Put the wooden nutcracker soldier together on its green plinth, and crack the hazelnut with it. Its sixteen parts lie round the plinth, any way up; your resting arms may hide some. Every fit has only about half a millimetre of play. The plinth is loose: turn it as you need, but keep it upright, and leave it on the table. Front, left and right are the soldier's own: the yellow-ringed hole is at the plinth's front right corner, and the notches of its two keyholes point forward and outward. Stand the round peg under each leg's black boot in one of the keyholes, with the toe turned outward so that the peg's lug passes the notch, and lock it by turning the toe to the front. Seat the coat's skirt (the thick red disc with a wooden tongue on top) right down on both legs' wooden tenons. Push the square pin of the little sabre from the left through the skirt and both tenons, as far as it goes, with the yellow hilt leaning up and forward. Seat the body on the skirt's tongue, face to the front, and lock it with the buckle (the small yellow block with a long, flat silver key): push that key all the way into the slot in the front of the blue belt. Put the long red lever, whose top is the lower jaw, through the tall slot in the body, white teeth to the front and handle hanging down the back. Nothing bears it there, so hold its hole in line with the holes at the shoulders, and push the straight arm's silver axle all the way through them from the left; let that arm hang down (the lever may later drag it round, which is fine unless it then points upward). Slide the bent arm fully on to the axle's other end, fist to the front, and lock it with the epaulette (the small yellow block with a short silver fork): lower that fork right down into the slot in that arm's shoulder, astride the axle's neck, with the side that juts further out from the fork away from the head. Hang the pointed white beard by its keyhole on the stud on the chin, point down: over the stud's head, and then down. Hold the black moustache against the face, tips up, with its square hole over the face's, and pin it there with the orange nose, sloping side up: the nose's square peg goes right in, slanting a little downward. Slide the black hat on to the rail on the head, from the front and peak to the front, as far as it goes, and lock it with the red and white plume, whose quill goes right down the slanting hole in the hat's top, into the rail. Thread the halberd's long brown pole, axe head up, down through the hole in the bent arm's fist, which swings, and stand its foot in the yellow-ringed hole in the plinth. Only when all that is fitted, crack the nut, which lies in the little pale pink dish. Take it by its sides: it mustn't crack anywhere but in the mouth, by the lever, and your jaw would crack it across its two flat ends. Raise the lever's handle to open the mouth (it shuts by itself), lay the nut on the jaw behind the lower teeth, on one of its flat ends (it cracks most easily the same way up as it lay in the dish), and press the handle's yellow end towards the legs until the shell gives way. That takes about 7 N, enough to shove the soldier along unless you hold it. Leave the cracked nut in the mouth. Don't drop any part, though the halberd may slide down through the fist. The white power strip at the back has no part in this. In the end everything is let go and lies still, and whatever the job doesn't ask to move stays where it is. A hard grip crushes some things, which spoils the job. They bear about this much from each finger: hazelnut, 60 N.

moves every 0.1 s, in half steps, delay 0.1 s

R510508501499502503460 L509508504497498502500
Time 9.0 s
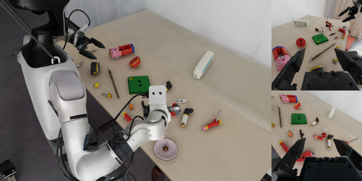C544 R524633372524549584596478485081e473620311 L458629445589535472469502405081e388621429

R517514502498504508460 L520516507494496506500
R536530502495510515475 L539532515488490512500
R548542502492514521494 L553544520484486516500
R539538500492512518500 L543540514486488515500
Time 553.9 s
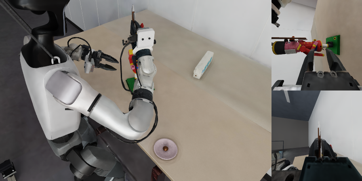C544 R497578417473449582595499530007e499612336 L479629422595527483472596495031e391626427

L518498508535494489500
L516496507539494487500
L516494507542494485500e512520481
L517494506542494485500e512520477
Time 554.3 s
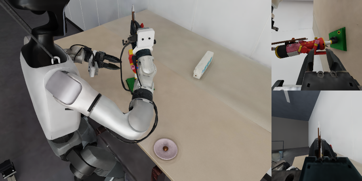C544 R497578417473449582595499530007e499612336 L483629425597523494478596516031e394629425

L516494504542494485500
L514496504539496487500
L513494502536496486500
L511496498528498488500
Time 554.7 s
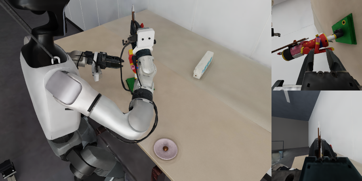C544 R497578417473449582595499530007e499612336 L485628426599516502484591538031e396632422

L510496497520498491500
L504496495510500497500
L501496495
L501494495
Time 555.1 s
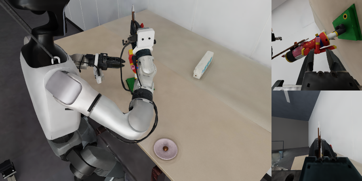C544 R497578417473449582595499530007e499612336 L486629427599514505486588545031e396633421

L501494495
L501494495
L501494495
L501494497
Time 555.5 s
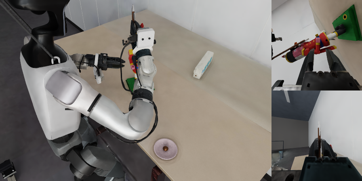C544 R497578417473449582595499530007e499612336 L486628426599513504486588545031e396633421

hold
hold
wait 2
L507500500
L513502502501500497500
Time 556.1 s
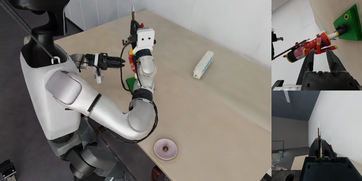C544 R497578417473449582595499530007e499612336 L486627426599512504487588545031e397633421

L520504502
L522508501
L521504500
L517508502
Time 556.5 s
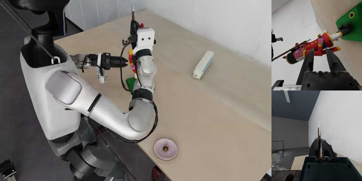C544 R497578417473449582595499530007e499612336 L490627426599511504489588546031e400634422

L515508503
L515508503
L514508501
L513506499
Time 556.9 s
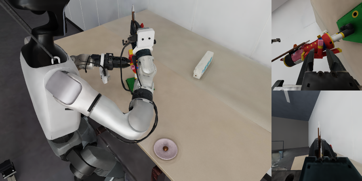C544 R497578417473449582595499530007e499612336 L493628426599511504489588546031e403635422

L507506500
L504504500
L502504499500502500477
L502502499500502500477
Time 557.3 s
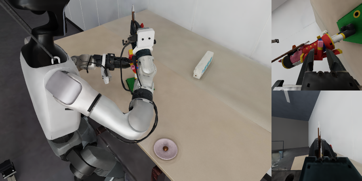C544 R497578417473449582595499530007e499612336 L493628426599511504488588545025e404635422

L502502499500502500488
L500500500500500500494
L500500500500500500494
L500500500500500500494
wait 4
L502500499492500498490
L502500496486500496490
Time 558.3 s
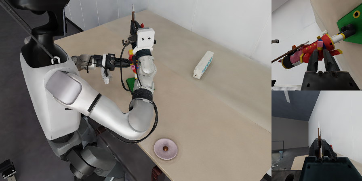C544 R497578417473449582595499530007e499612336 L494628426599511504489588546014e404636422

L502498492473500493490
L503498489464498491490
L504496486459498489490
L504496486459498489490
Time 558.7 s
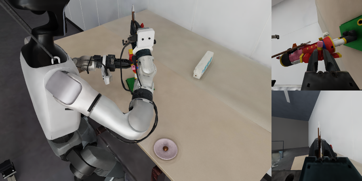C544 R497578417473449582595499530007e499612336 L494628425600507503492595532014e405637419

L504496486459500489490
L504494486459500489490
L504496486465500492490
L503498489473500493490
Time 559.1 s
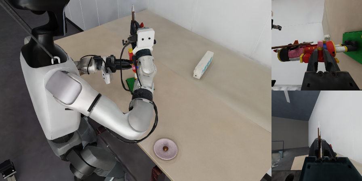C544 R497578417473449582595499530007e499612336 L495627422600500503500600506014e406639414

L502500492484500496490
L501502495490500499490
L500502496
L500504496
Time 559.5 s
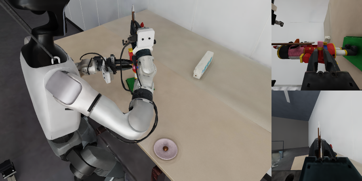C544 R497578417473449582595499530007e499612336 L495627422600498504502600501014e406639412

L500504496
L500504496
L500504496
L500502496
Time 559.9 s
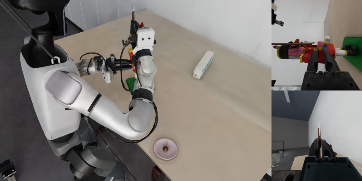C544 R497578417473449582595499530007e499612336 L495627421600498504502600499014e406639412

hold
hold
hold
hold
